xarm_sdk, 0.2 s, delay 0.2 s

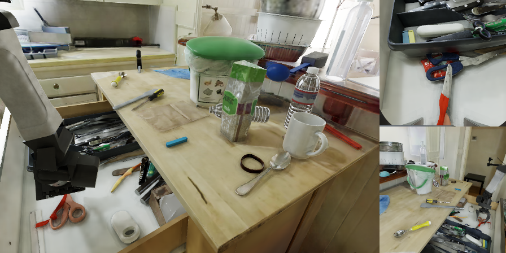R 286 -93 -162, 25 67 -70, 92 -39 -4, 60. Camera 179 -634 319, 67 57 -48, 68 -73 6
arm.set_servo_cartesian([286.5, -93.2, -162.4, -176.9, -45.6, 65.0])
arm.set_gripper_position(694)

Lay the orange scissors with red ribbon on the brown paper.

arm.set_servo_cartesian([293.5, -92.6, -174.3, -178.4, -46.2, 65.7])
arm.set_gripper_position(691)
